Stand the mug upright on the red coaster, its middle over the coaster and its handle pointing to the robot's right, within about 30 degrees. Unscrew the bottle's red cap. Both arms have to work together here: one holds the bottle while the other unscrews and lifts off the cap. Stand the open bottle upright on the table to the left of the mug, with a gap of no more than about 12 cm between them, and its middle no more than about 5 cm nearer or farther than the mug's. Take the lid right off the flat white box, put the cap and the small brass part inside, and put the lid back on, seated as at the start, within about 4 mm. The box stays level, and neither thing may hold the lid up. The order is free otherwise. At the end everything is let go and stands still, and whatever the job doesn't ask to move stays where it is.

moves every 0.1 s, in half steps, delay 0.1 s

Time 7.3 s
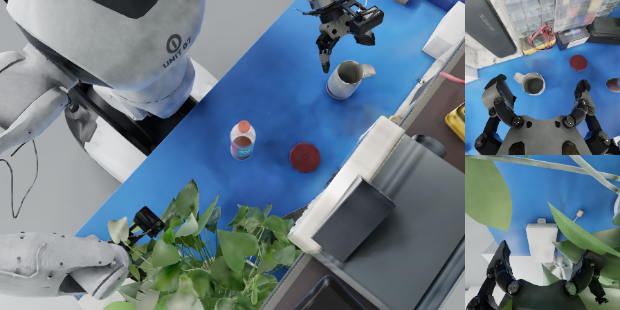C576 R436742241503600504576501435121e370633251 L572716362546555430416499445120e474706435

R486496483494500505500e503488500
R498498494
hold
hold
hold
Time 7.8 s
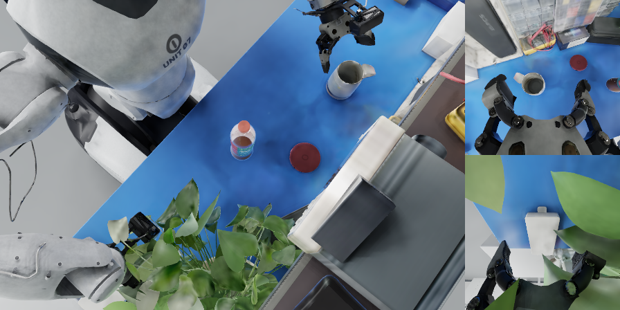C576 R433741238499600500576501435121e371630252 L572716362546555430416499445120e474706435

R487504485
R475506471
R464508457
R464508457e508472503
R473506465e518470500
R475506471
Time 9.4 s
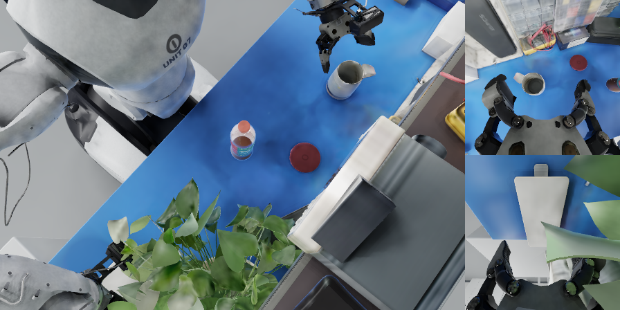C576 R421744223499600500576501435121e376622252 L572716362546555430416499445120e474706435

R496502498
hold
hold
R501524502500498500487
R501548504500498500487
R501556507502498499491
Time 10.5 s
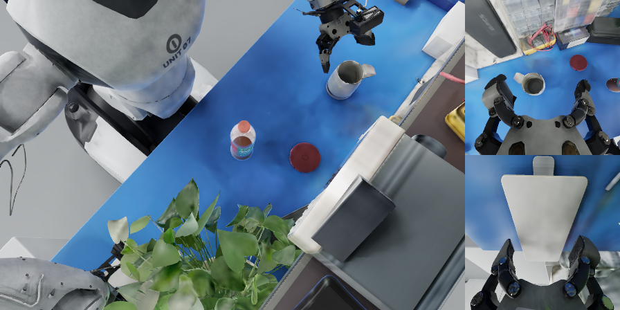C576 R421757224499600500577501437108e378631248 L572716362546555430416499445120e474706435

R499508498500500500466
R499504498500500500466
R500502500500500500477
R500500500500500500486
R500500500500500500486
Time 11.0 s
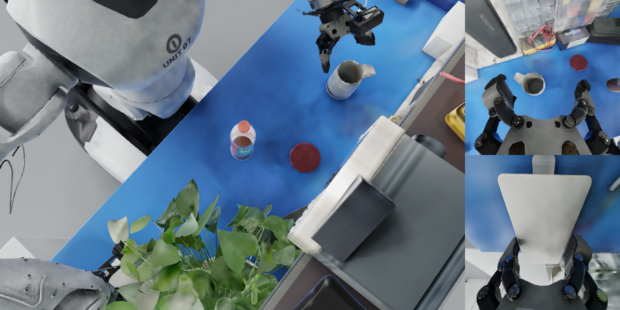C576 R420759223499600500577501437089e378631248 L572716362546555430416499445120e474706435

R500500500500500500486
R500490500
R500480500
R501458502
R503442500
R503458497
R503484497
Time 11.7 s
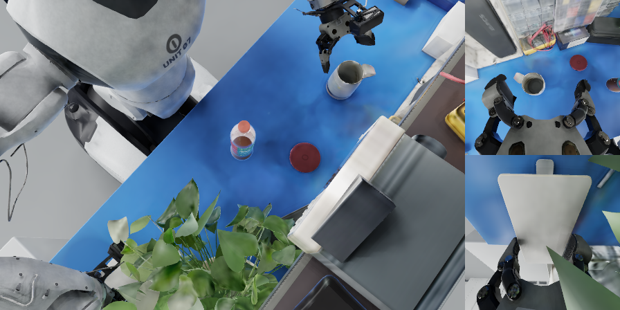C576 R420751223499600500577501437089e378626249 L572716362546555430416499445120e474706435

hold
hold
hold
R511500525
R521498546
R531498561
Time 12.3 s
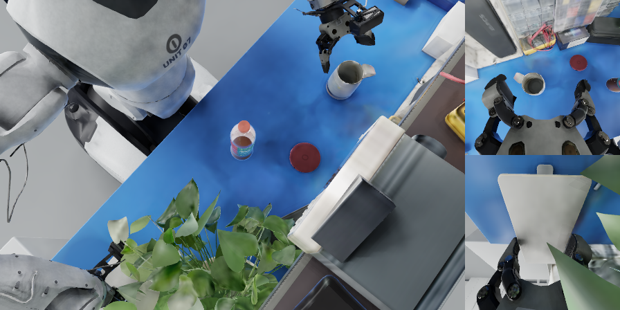C576 R421750226499600500577501436089e378624250 L572716362546555430416499445120e474706435

R533498564
R528500555
R527500556
R529500562
R533500572
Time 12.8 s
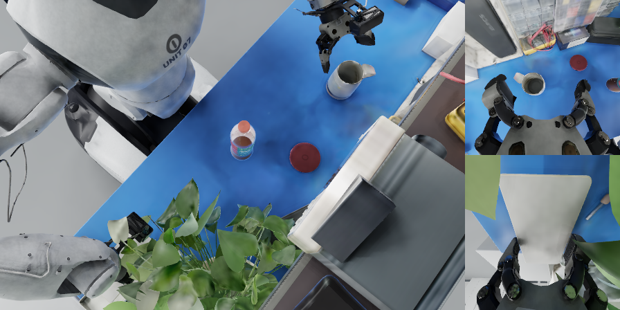C576 R429749240499600500577501436089e379625249 L572716362546555430416499445120e474706435

R521502546
R521502546
R527502556
R533500572
R519502547
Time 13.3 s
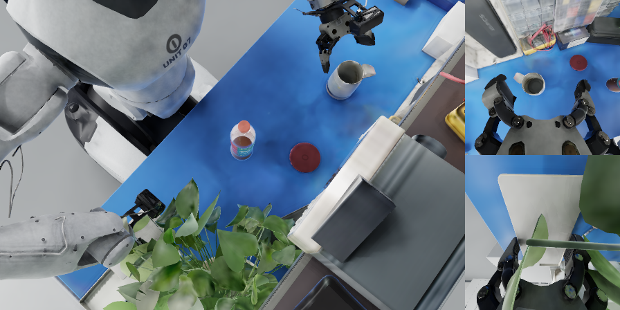C576 R435749254499600500577500436089e383628247 L572716362546555430416499445120e474706435

R519504544
R526506554
R530508572
R516506547
R515518542
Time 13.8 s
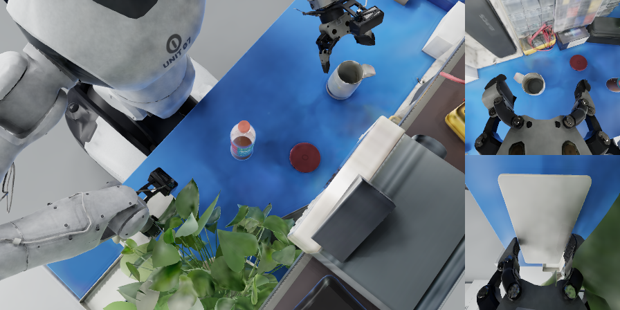C576 R442750267499600500577500436089e392631243 L572716362546555430416499445120e474706435

R522530547
R515526542
R507532526
R505542515
R502540509
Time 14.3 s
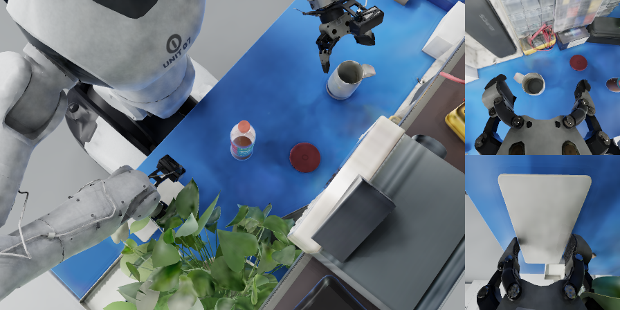C576 R446757275499600500577501437089e404636241 L572716362546555430416499445120e474706435

R500530503
R502518499
R502512499
R502506499500500500520
R502504499500500500520
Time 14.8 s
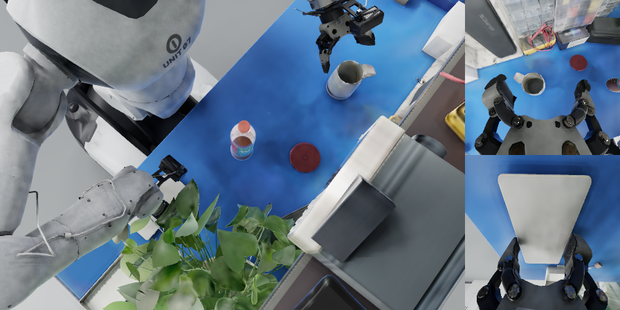C576 R446762277499600501577501437090e409640240 L572716362546555430416499445120e474706435

R502502499500500500516
hold
hold
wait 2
R500478500
R500458500
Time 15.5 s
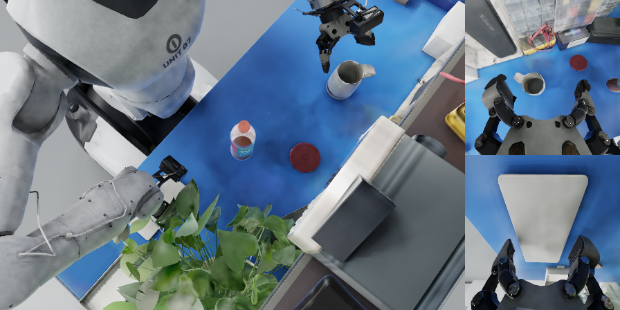C576 R446762276498600501578502437107e408639240 L572716362546555430416499445120e474706435

R502436499
R502424499
R504450499
R506482498
hold
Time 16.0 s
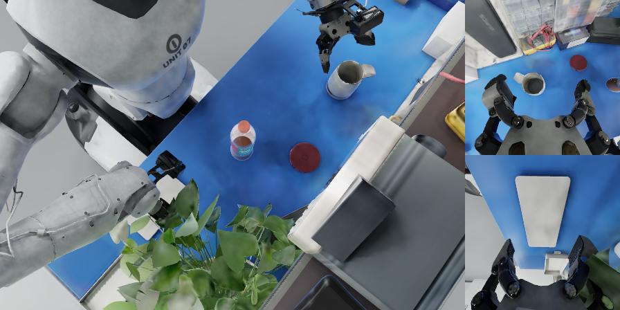C576 R446750276499600501578501437107e401632241 L572716362546555430416499445120e475706435

hold
hold
R501500489500502497460 L501504502509492508500
R505502475499504493460 L505506503520482514500
R510502465499506490460 L506500498523482515500
R510502465501506492460 L506498495521484516500
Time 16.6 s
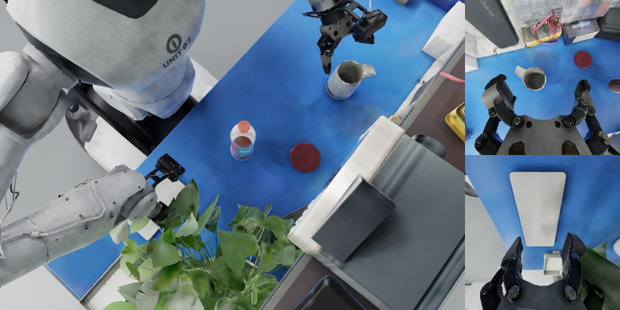C576 R446750274501600501577500436076e398632242 L573718363547563438421498439120e477707435

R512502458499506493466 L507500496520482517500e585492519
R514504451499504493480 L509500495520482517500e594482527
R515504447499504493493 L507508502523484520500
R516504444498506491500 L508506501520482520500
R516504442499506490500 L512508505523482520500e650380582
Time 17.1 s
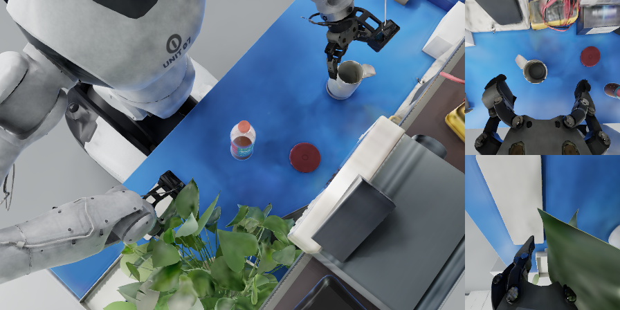C576 R450750263508600501574495433031e391632243 L574720363542582461435497424120e502702439

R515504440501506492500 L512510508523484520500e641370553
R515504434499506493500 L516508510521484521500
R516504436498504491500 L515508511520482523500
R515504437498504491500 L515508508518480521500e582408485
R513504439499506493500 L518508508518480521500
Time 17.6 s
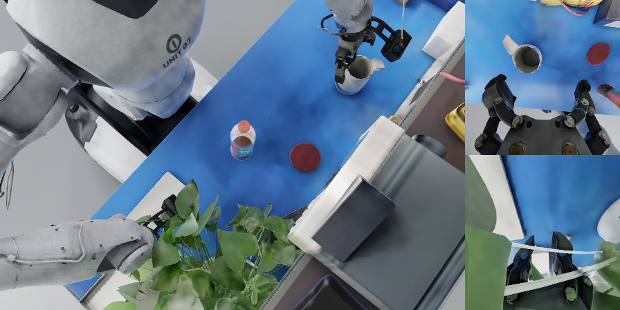C576 R453751249516599501571489430031e387633244 L575723365526595482449497414120e531676448

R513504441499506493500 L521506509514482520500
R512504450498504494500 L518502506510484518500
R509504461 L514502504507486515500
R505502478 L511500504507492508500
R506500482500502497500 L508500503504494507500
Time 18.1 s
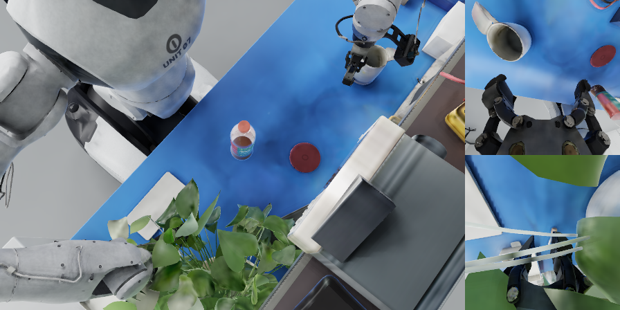C576 R456752237520598500568486428031e387634244 L577725366511599494462499408120e543663443

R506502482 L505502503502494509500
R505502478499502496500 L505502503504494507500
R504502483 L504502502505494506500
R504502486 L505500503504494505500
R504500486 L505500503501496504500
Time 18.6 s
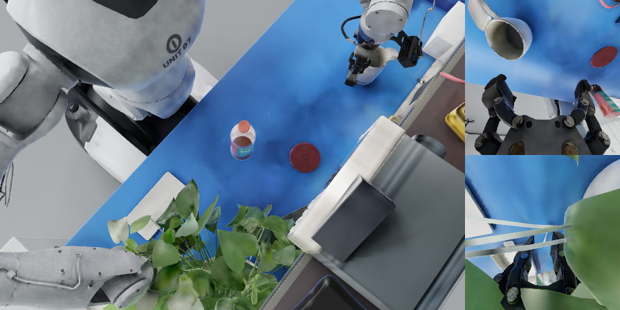C576 R457753233522597500567484427031e387635243 L578726366505600497466499406120e546659440

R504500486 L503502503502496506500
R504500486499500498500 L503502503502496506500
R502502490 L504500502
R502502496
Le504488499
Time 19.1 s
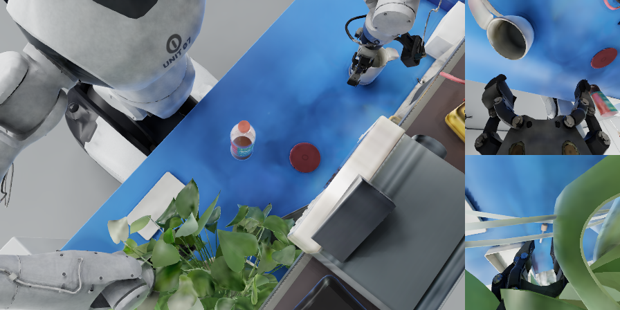C576 R458753231523597499567484427031e388635243 L578726367502600499469499405120e547658439

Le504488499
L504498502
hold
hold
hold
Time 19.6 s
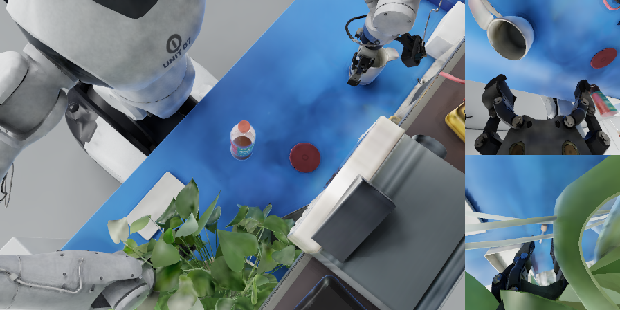C576 R458753231523597499567484427031e388635243 L578726367502600499469499405120e547657439

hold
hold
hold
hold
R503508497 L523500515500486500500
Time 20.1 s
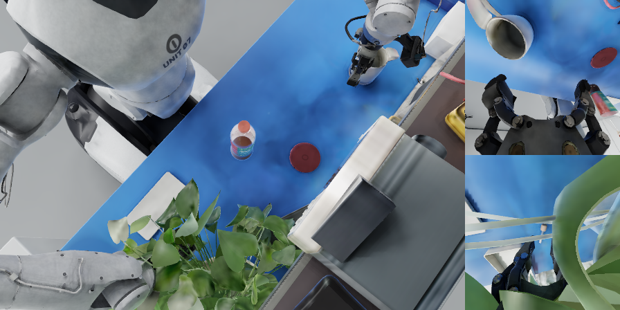C576 R458753231523597499567484427031e389635243 L578726367501600499469499405120e547656439

R505518496 L543500529501472502500
R503522497 L559502539500470500500
R503520500 L561502540500476500500
R504516499 L555504537500480500500e503484500
R503514500 L539530527500478500500e505492496
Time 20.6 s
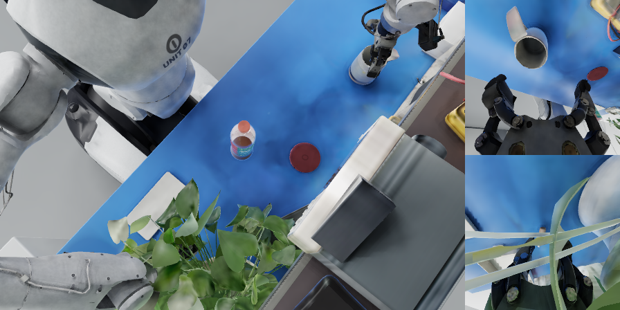C576 R459757230523597499567483427031e392636242 L590727374501600499488499401120e547656439

R500512500 L534552524502476499500
R500508500 L517550517501482502500
R503510500 L504550507501494504500
R503512500 L500554500
R501510502 L496548498
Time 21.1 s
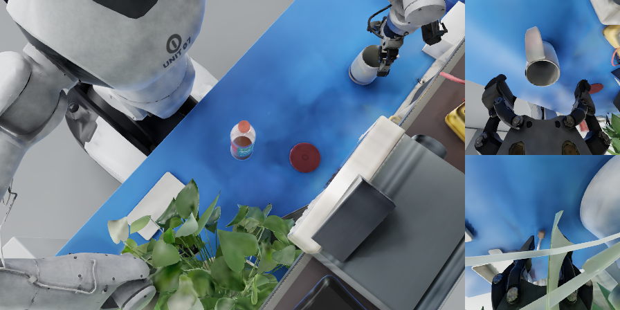C576 R460759230523597499567483427031e394637241 L596737379501600499502499400120e547657438

R501506502 L496536498
R501504502 L497522497
R500504500 L495516497
R500502500502502499469 L497508497500500500460
R500502500502500499469 L497504497500500500460e503492500
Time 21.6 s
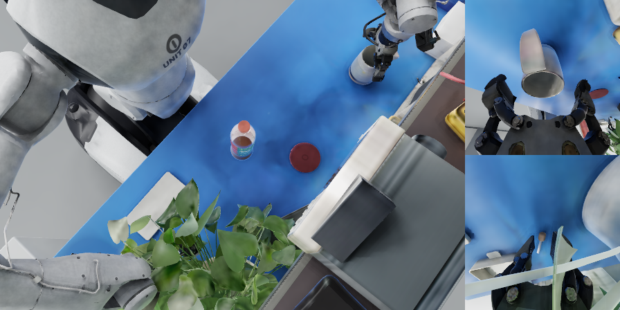C576 R460761230523597499567483427024e396638241 L596744379501600500502500400115e547660437

R498500501500500500482 L497502497500500500460e503492500
R498500501500500500488 L500500500500502500470
R498500501500500500488 L499500496499502498480
R498500501500500500488 L499500496499502498480
L499500496500500500480
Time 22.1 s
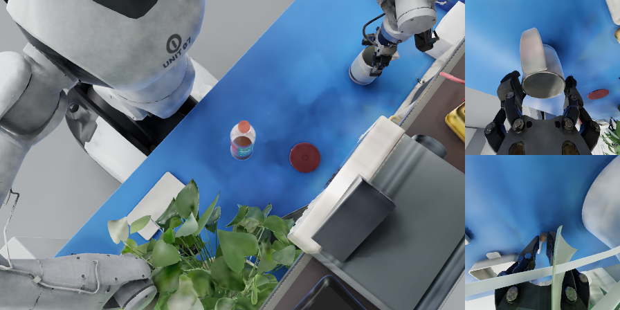C576 R460761230523597499567483427013e395638241 L596744379501600500503500400081e548659437

R498494501 L499492496
R497488500 L499484496
R496480501 L502468499
R493474501 L503456503
R494474500 L504468502
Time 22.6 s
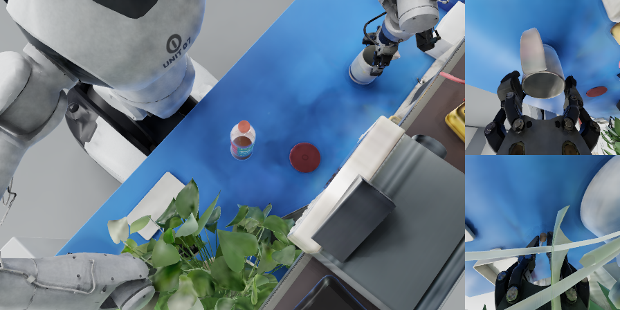C576 R460758230523597499567483427013e393637242 L595741378500600500502500400081e548658437

R497478500 L504488502
R497482500
R497486500
R497488500
R497488500 Le501484502
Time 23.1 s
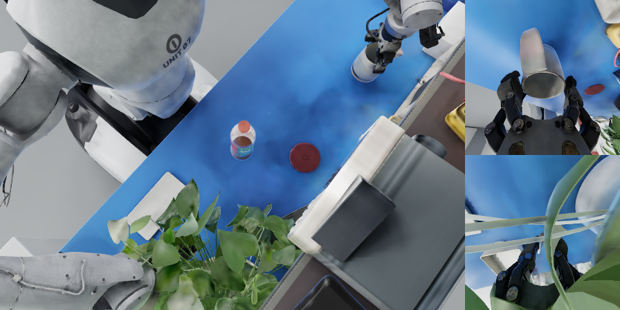C576 R459753230524597499567483427013e389635243 L596738378501600500502500400081e548657437

R498488501 Le503484500
R498492501 L504496502
R498496501
L497502500
hold
